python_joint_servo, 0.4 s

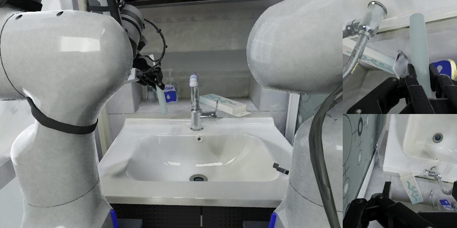R joints 3 -51 -10 -140 -4 104 -17, 341 -251 453, 24 6 -97, -20 98 1, 89. L joints -1 9 -1 -134 -86 151 98, 589 125 165, 48 -50 -72, 50 83 -25, 24. Camera -305 -6 375, 94 9 -34, 8 -100 -5
right.servo_j([0.050, -0.883, -0.172, -2.446, -0.065, 1.810, -0.290])
right.gripper.move(0.089)
left.servo_j([-0.019, 0.157, -0.018, -2.335, -1.499, 2.632, 1.715])
left.gripper.move(0.024)

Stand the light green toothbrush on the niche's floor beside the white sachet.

left.servo_j([0.026, 0.230, -0.019, -2.282, -1.604, 2.494, 1.833])
left.gripper.move(0.000)
